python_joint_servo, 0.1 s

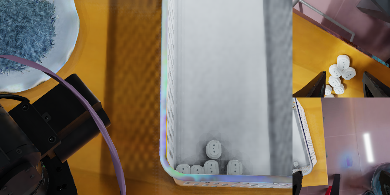R joints -12 75 90 -79 -6 -12, 273 -270 300, 45 1 -89, 2 -100 0, 90. L joints -33 63 30 -56 -2 109, 121 159 47, 2 4 -100, -61 79 2, 43. Camera 25 -6 770, 33 10 -94, 29 -96 0
right.servo_j([-0.218, 1.303, 1.566, -1.384, -0.107, -0.214])
right.gripper.move(0.090)
left.servo_j([-0.580, 1.105, 0.515, -0.979, -0.042, 1.911])
left.gripper.move(0.043)

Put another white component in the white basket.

left.servo_j([-0.575, 1.113, 0.512, -0.966, -0.024, 1.934])
left.gripper.move(0.044)
